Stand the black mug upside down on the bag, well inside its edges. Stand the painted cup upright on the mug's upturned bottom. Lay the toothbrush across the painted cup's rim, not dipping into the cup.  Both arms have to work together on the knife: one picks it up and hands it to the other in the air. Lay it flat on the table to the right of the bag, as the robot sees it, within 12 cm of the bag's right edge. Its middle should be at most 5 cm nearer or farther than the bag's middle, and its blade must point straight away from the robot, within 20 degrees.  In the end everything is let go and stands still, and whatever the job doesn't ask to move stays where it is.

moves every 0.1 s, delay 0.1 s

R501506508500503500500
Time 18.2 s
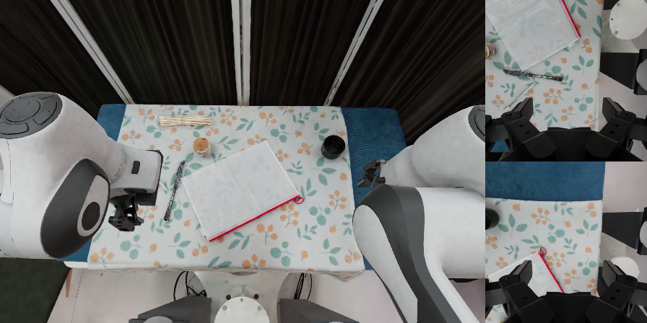C566 R563643285500600501498501400085e561558167 L442642289501600499498499400085e435557171

R501513516500507500500
R503522527500511500500
R504532535498514500500
R504538539497516500500
R504540542496517501500
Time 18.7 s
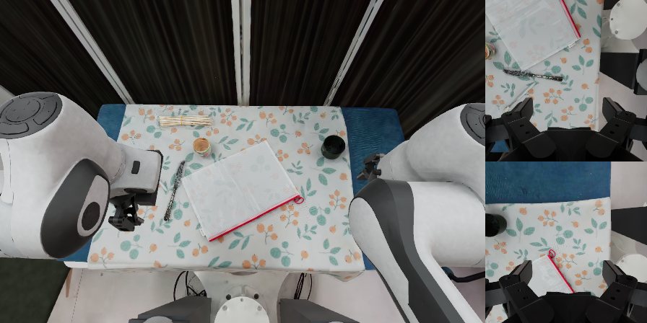C566 R563646291500600505489505401085e561555172 L442642289501600499498499400085e435557171

R503539545496517501500
R502538546496518501500
R500528535497513501500
R500528535497513502465
R500528536498514502465
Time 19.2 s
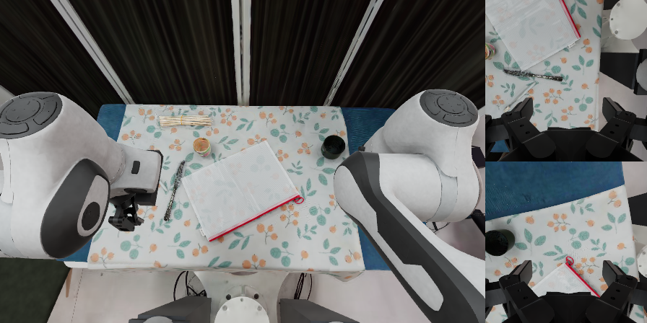C566 R565659304501600502471503404084e560550193 L442642289501600499498499400085e435557171

R501531540499516502466
R500526532498513502482
R500529533498513502500
R500531536498514502500
R500533541499516502500
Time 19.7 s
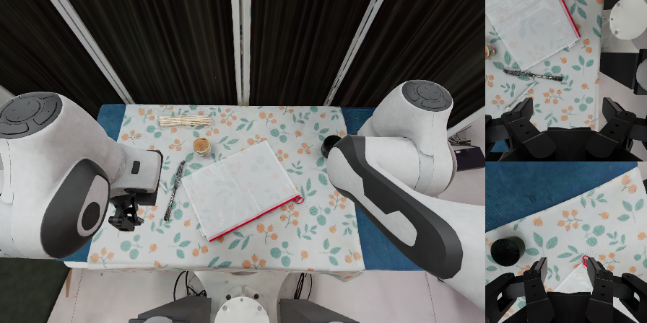C566 R566667315501600502457502410050e561549208 L442642289501600499498499400085e435557171

R500528533498513501500
R500530534498513501500
R501532536498514501500
R503534541499516501500
R503528533499512501500
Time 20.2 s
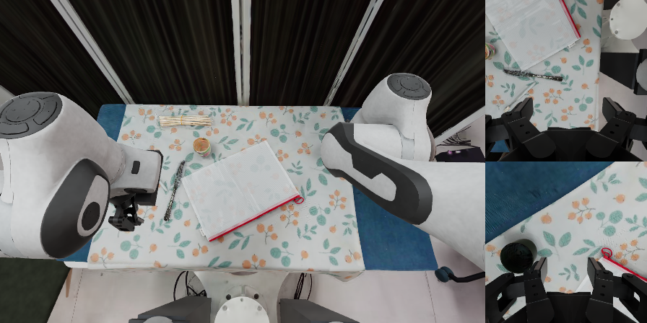C566 R566675326500600502442502418050e562552223 L442642289501600499498499400085e435557171

R503530534498512500500
R504531535498513500500
R504531536499514500500
R504529534499512500500
R504527530499510499500
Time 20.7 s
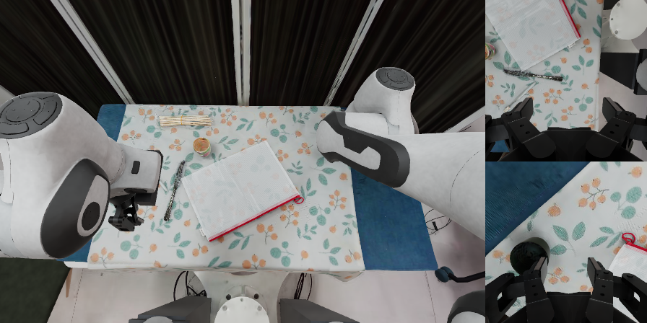C566 R567684337499600501430500428050e564557237 L442642289501600499498499400085e435557171

R505524526499509499500
R505520522499508499500
R504517519499506499500
R503515516499505499500
R503514514499505499500
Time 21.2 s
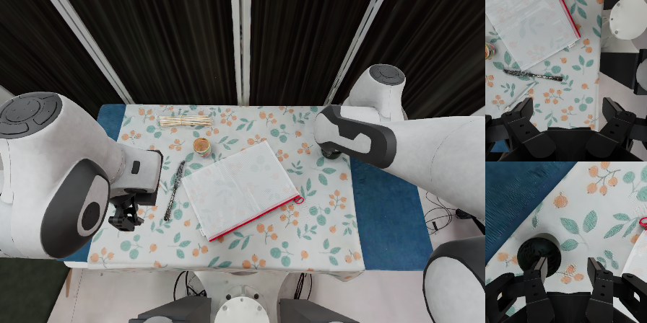C566 R568690344499600501424500435050e565561246 L442642289501600499498499400085e435557171

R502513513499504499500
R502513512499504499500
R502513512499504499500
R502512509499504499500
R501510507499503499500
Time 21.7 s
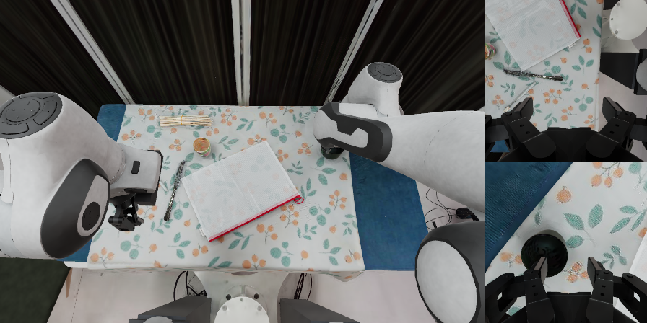C566 R568692347498600501421499438050e565564249 L442642289501600499498499400085e435557171

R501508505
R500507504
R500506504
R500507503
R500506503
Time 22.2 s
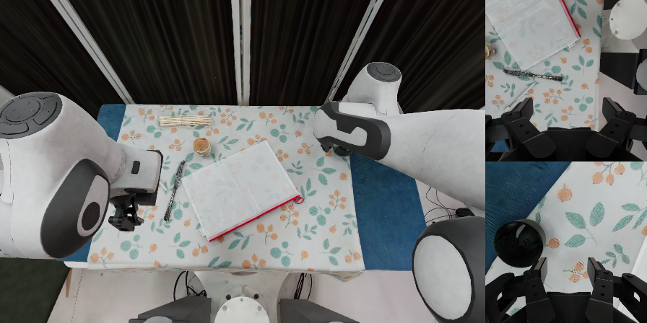C566 R568693348499600501420499440050e565565250 L442642289501600499498499400085e435557171

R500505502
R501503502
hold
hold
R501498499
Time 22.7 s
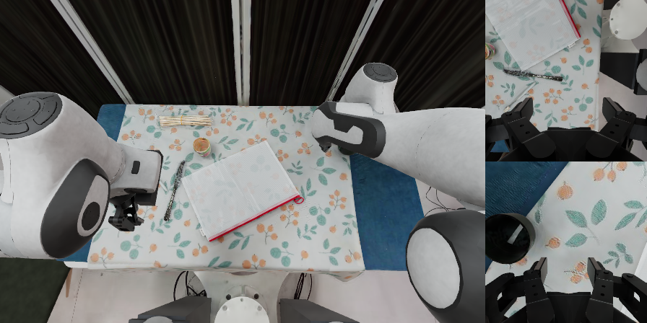C566 R568695349499600500420499440050e565566252 L442642289501600499498499400085e435557171

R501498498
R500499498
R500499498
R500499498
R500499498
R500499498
